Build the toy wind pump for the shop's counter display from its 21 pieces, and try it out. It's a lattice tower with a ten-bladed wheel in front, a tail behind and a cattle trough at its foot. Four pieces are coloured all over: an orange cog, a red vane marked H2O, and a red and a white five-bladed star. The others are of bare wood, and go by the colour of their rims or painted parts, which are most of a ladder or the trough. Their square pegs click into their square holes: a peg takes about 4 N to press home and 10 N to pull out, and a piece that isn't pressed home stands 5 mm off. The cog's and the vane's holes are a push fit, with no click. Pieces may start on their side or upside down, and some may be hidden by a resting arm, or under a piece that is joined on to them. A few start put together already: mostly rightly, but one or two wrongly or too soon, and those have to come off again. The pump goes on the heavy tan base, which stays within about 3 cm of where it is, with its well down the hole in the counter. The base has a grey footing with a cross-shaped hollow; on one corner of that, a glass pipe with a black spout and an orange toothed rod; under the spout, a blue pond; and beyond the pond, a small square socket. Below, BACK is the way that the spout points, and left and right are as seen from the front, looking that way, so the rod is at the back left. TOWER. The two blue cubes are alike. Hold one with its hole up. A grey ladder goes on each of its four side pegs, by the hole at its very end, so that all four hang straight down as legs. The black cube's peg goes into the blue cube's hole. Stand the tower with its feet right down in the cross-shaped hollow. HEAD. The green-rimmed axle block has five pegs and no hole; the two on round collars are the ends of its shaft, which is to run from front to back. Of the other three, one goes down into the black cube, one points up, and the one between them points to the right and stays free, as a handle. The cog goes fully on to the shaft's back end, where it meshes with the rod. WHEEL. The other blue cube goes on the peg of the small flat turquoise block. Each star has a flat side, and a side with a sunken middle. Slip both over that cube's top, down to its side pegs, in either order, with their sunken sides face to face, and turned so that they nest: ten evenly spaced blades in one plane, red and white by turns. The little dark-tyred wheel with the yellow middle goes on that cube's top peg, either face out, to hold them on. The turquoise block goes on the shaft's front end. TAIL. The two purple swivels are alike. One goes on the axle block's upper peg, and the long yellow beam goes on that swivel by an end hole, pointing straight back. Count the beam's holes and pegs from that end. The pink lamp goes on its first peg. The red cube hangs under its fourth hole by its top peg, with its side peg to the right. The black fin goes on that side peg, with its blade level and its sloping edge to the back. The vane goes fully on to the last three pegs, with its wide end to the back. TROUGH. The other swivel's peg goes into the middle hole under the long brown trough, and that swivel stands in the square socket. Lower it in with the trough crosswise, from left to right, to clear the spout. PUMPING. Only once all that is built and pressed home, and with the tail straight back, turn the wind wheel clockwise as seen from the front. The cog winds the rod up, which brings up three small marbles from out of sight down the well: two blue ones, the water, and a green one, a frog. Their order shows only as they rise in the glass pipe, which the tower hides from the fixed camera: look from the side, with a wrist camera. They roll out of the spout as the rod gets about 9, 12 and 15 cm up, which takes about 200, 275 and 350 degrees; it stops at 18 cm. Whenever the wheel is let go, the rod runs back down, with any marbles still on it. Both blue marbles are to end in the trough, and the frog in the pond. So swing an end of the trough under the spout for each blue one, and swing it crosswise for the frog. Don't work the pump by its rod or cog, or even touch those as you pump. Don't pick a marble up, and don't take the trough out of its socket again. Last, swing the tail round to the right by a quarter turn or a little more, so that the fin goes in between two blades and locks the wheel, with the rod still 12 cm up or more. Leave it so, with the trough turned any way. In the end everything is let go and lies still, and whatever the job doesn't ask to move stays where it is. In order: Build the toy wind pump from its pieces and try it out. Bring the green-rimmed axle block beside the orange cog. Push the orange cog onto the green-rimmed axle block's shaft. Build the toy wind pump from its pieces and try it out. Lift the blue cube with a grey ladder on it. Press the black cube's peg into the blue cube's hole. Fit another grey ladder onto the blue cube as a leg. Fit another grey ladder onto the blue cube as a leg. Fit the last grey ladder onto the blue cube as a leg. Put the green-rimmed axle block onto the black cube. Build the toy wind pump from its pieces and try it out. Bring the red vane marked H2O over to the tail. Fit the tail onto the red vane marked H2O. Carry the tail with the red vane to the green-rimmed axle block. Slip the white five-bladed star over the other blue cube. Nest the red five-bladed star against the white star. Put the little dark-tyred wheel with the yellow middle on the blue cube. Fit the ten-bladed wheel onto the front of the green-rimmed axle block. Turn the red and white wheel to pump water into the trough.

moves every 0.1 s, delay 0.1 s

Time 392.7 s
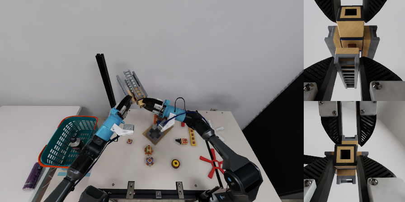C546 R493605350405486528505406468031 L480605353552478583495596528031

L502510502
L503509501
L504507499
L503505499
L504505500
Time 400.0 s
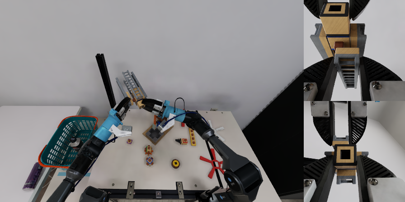C546 R492605349404485526506406467031 L477609353553482583493597525031

R503501507 L497494492
R503501507 L497493493
R503502507 L497490493503500498490
R503502507 L496488493503500498490
R503501507 L496489493503500498490
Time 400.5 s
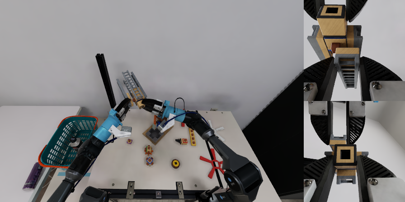C546 R492604349404485526506406467031 L477610353554485583493597522031

R503502507 L496489493503500498490
R503502507 L496489493503500498490
R503502507 L496489493503500498490
R503502507 L496489493503500498490
R503501507 L496489493503500498490
R503501507 L496490493503500498490
R502502506 L497492495503500498490
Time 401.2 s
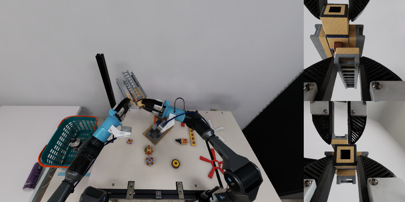C546 R492604349404485526506406467031 L477609352554483583494597523031

R502502506 L499495497
R502501505 L499497498
R502501506 L499498499
R502501506 L499499499
R502501505 L499499499
